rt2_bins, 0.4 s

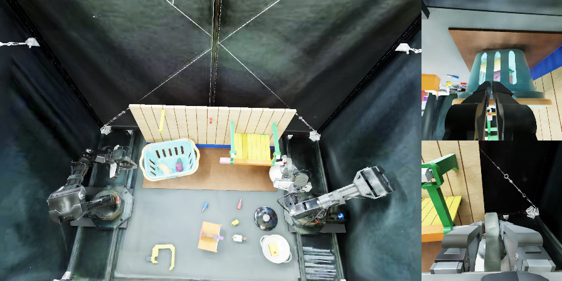R 164 -357 212, 97 -11 -21, -12 -99 -3, 23. L 177 362 112, 4 -76 -65, 100 5 0, 0. Camera -216 12 1228, 44 -1 -90, 2 -100 2

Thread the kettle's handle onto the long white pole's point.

0 128 140 128 128 128 138 255 128 128 128 128 128 128 255
